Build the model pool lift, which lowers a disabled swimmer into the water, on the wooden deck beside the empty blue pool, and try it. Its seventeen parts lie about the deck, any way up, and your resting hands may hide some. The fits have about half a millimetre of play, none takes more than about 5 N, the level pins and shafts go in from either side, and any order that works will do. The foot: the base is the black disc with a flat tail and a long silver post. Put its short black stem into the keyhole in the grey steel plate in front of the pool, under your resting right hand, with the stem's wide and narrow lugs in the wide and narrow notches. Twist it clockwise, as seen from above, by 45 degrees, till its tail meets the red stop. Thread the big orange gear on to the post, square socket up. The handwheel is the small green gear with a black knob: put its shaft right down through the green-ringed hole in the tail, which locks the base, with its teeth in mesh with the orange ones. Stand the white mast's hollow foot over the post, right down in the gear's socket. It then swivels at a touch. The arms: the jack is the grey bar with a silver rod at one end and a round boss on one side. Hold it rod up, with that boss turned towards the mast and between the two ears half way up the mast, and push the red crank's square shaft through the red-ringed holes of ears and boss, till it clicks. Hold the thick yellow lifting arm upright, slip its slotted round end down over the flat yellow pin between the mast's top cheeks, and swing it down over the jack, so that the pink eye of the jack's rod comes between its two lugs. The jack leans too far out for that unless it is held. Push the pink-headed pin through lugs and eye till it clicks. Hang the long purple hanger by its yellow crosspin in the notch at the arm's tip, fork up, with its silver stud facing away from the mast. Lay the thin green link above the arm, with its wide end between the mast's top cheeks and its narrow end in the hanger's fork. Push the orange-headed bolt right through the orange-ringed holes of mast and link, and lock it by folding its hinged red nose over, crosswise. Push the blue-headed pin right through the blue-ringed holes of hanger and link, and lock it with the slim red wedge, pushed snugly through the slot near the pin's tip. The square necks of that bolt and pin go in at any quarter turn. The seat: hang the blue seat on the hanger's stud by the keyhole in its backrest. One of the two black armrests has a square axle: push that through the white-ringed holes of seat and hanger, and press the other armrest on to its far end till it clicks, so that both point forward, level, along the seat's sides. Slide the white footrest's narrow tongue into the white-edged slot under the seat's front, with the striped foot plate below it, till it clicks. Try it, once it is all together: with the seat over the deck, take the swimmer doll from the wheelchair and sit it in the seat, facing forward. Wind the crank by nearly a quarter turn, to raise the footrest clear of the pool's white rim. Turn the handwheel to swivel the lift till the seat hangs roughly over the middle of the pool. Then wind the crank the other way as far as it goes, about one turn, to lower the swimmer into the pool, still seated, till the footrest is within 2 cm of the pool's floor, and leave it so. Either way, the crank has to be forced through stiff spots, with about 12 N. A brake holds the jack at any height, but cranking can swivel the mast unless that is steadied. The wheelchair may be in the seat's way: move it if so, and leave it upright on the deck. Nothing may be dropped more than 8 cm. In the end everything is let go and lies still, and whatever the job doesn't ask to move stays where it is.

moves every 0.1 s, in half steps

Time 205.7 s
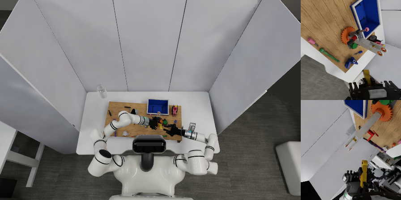C561 R528800358404497526479569431022e588785291 L521806367569571516541444572014e425772329

R496480490493504531500
R496484493495504524500
R497488497497502514500
R497490497498502513500
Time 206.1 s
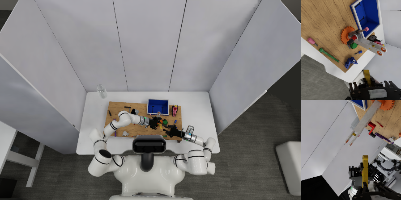C561 R527797356406484529468563429022e585786291 L521805367569571516541443572014e425772329

R499488496498502515500
R497488494497502517500
R499488496497502517500
R497490497497502514500
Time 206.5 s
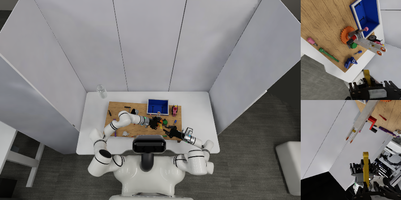C561 R528795355408475531460557429022e583787292 L521805367569571516541443571014e425772329

R497494500498502507500
hold
hold
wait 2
R486494505
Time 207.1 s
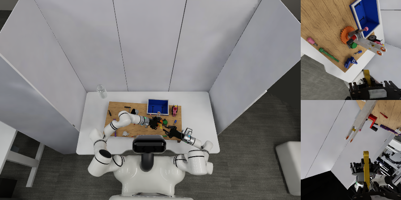C561 R527795356409473532458556429022e582787291 L521805367569570516541443571014e425772329

R476490509
R477492508
R480494505
R483496502
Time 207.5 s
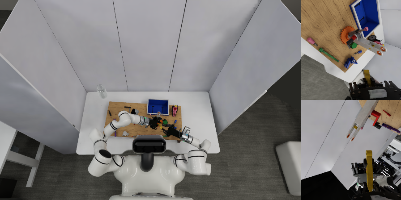C561 R523793357409473532458556429022e580788290 L521805367569570516541443571014e425772329

R484498501e507498499
R489500502e513496499
R494498505
R490498504
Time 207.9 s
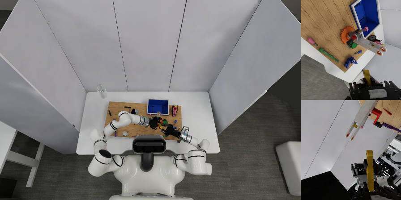C561 R521792358409473532458556429022e580788289 L521805367569570516541443571014e425772329

R489498502
R492500500500498500493
R494500500499498499493
R496502498499498499481
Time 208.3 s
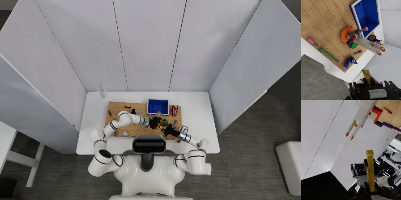C561 R519792358409473532458556428015e580788289 L522805367569570516541443571014e425772329

R497502500500498500484e511496500
R500502500500500500487e510496502
R500500500500500500487
R500500500500500500487
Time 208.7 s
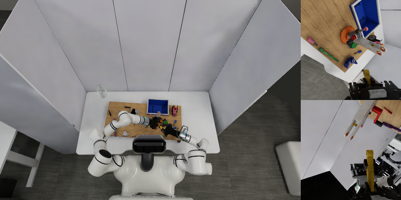C561 R519792358409473531459556428013e581788289 L522805367569570516541443572014e425772329

hold
hold
hold
hold
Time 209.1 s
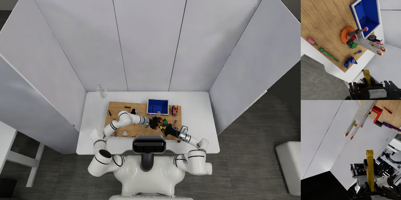C561 R519792358409473531459556428013e581787289 L521805367569570516541443572014e425772329

L500502500501500501514
L500502500501500501508
L500500500500500500506
hold
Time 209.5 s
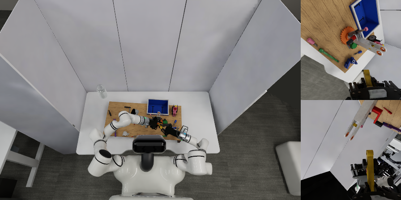C561 R519792358409473531458556428014e581787289 L522805367569571517541443571022e424771329

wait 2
L499500501
L497498500
L483484497
L469470493
L461466493
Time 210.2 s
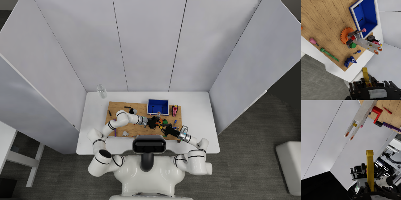C561 R519792358409473531459556428014e581787289 L518801366569570517541443571022e422770329

L459464491
L476480495
L490496498
hold
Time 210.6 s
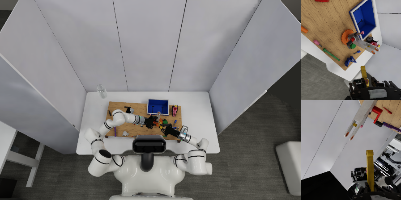C561 R519792358409473531459556428014e581787289 L514797365569570517541443571022e419768330

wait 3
L498488513508514500500
L496474525517528501500
R498484524486494497490 L496466537520530501500
R497468547472490493490 L496470534521530502500
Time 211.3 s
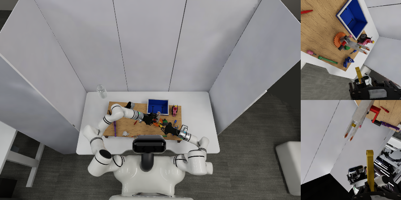C561 R519790361408476530461550422014e582787291 L513793370571570512554436554022e418763333

R498462559471490492490 L492480529523528501500
R498464562469488493490 L489490526525528501500
R499478537483494494490e533482532 L494496517514514501500
R499482537483494494490e531478536 L490510515516512499500
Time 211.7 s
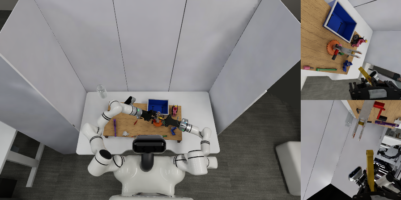C561 R518783371405485528469535412014e589783298 L511791374572568510562429534022e417761335

R500484552469490493490 L482524519525520501500
R499482566469488493490 L474546519528516504500
R496488564468488492490 L473556515531514504500
R497492558469488493490 L473566509531510504500
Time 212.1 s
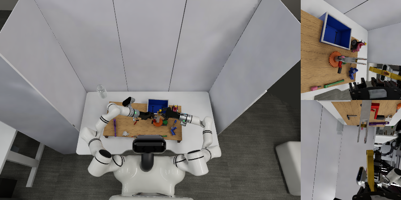C561 R517781383403495522478513403014e594776312 L506801378572567517567426509022e414766329

R498494554475490493490 L474566508530506502500
R497498538482492495490 L481550504521504502500
R499508523489496497490 L483552502521500505500
R499520514490498498490 L486556502529500508500
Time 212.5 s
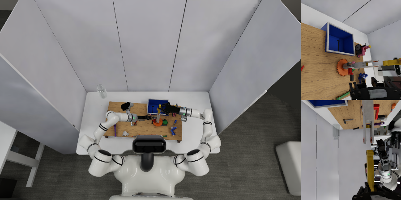C561 R517782390402500517483501402014e593769324 L502812379570566527570429492022e412773318

R500518508 L487546498521500505500e506536445
R498508504 L494538500522494506500e516538444
R499504501 L499536499524490508500
L500532494518494508500
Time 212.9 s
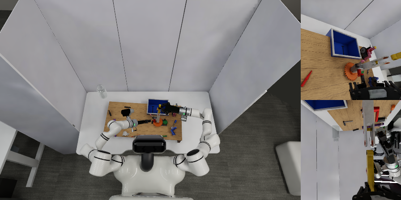C561 R517783391401501517483500401014e592769326 L500821378565565540574435484022e414781306

L506522497518488511500
L514514495519486512500
L517510492517488509500
L506508497510492505500
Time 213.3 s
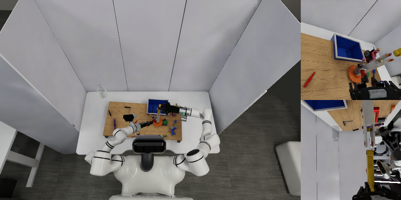C561 R517783390401501517483500401014e592769326 L502824377557564552580443483022e421786297

L507504499507494504500
L507502499508492506500e513506488
L513502493510492505500e513506485
L509502497511492506500
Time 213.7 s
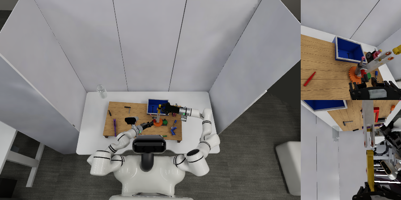C561 R517783390401501517483500401014e592769326 L503825376551563559583447484022e425788292

L509502497508492506500
L510500496507492504500
L504500499504496502500
Le503500497
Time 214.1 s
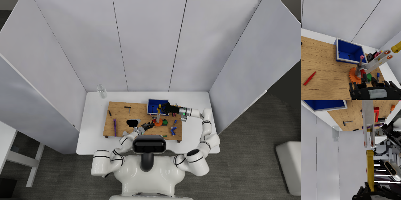C561 R517783390401501517483500401014e592769326 L505825376547561563585449486022e432790285

Le488498511
hold
hold
hold
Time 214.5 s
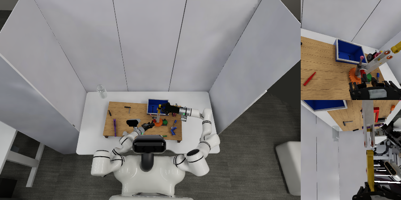C561 R517783390401501517483500401014e592769326 L505825376547561563585449485022e431790286

hold
hold
L507512510499500499500
L515524519499498496500
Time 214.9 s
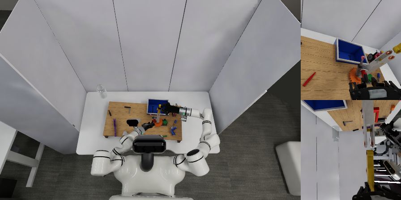C561 R517783390401501517483500401014e592769326 L505827377547561563585449486022e431790287

L519524523
L519516520e499498528
L515510516e493498528
L511508512
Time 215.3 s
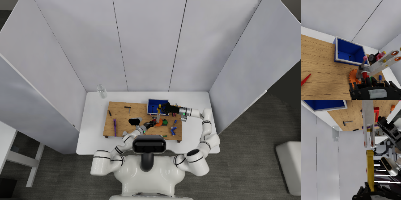C561 R517783390401501517483500401014e592769326 L508831381548561564584448487022e433790291

L507508510
L508506509e499498514
L507504507
L507504507e498498513
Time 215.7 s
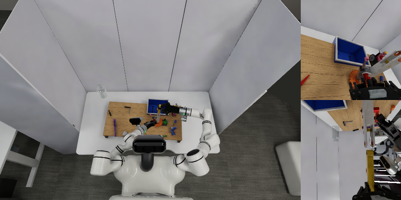C561 R517783390401501517483500401014e592769326 L509832382548561564584448487022e434790292

L507504507
L505504506
L505502506500500500491
L504502504500500500491
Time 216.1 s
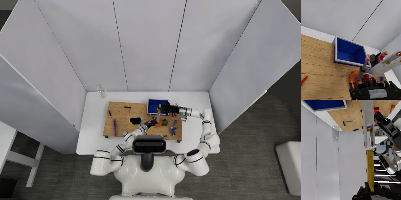C561 R517783390401501517483500401014e592769326 L510833384548561564584448487017e434790293

L503500503500500500481
L501500501500500500485
L500500500500500500488
L500500500500500500488
L500500500500500500488
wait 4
R500502500
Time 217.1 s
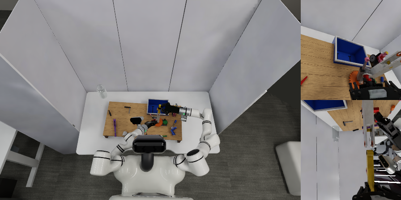C561 R517783391402501517483500402014e592769326 L510833384548561564584448487013e435790293

R500502500500502503490
R499504499
R501506499
R501506501
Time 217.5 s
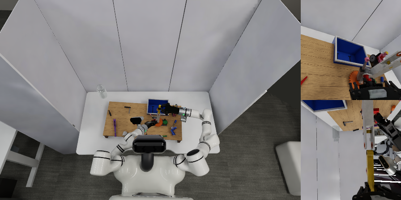C561 R517784390402500518482500402014e591769326 L510833384548561564584448487013e435790293

R501506501
R500504500
R500504500
R499508499
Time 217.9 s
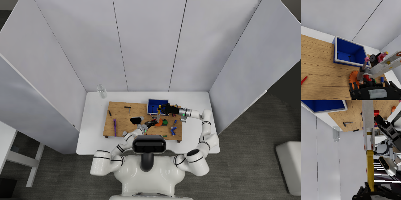C561 R517786390402500518482500402014e591769326 L510833384548561564584448487013e435790293

R499510499
R499512499
R499512499
R499512499
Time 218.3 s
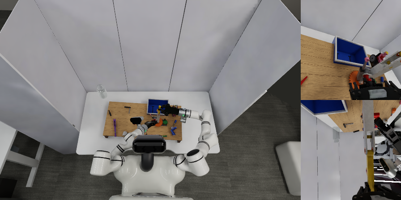C561 R517788390402500518482500402014e589769327 L510833384548561564584448487013e435790293

R499512499
R499512499
R499512499
R499512499
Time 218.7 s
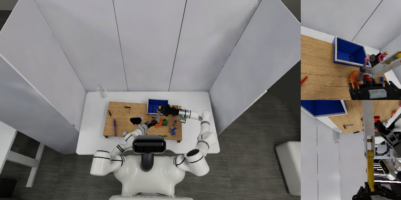C561 R517790390402500518482500402014e588769328 L510833384548561564584448487013e435790293

R499512499
R499512499
R497512500
R497512500
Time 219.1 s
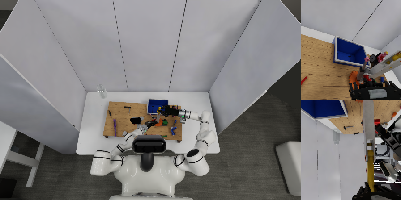C561 R517792391402500518482500402014e586768331 L510833384548561564584448487013e435790293

R499510499
R499510499
R499512499
R499512499
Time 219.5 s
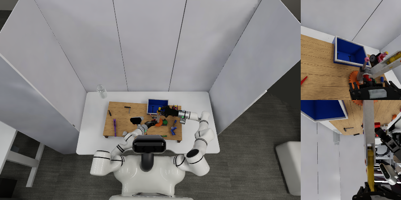C561 R517795390402500518482500402014e584766334 L510833384548561564584448487013e435790293

R499512499
R497512500
R497510500
R499508499
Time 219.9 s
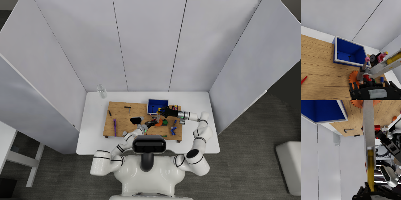C561 R517796390402500519481500402014e582765336 L510833384548561564584448487013e435790293

R500508500
R500510500
R500506497500500500490
R501504499
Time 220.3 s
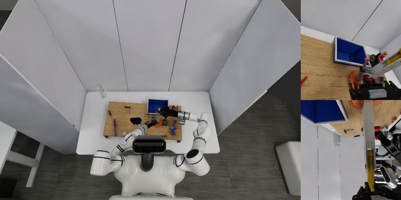C561 R517797390402501519481500402014e582765336 L510833384548561564584448487012e435790293

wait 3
R497504497500498497490
R493506496499498493490
R493504498500498492490
R494504497500500494490
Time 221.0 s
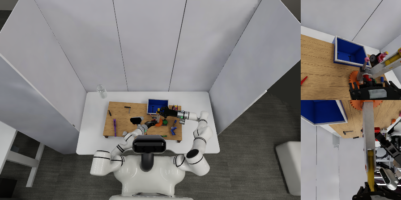C561 R516798390402503518482500402014e582766335 L510833384548561564584448487012e435790293

R497504497
R502506496502502496490e520520468
R500504497
R500504497
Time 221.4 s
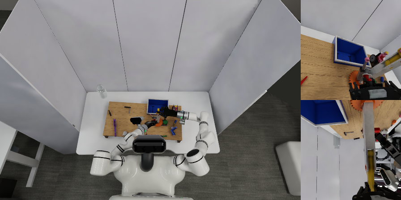C561 R516798390402505519481501402014e586769329 L510833384548561564584448487012e435790293

R501504499
R501504499
R499504499
hold
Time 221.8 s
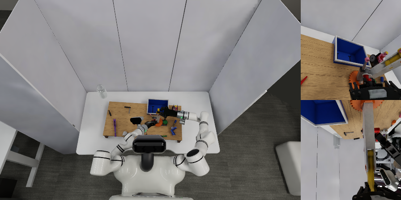C561 R516798390402505519481501402014e586769329 L510833384548561564584448487012e435790293

hold
hold
R496504498497500494490 L500500500501500504490
R492506500496500487490 L503498500503500509490
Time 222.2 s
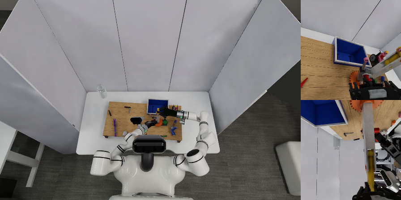C561 R515798390402508519481500402014e587770328 L510833384547561563585450486012e436790292

R490506498498500483490 L503498500498502504490
R494506497500500489490
R500504494
R500504497
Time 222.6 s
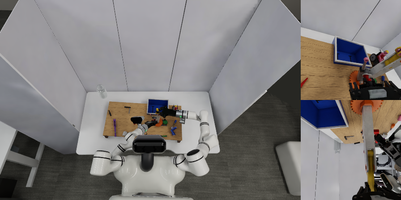C561 R514798390403514519481501402014e590771324 L510833384546562563586451485012e437790293

R500504497
R500504497
R500504497
R500504497
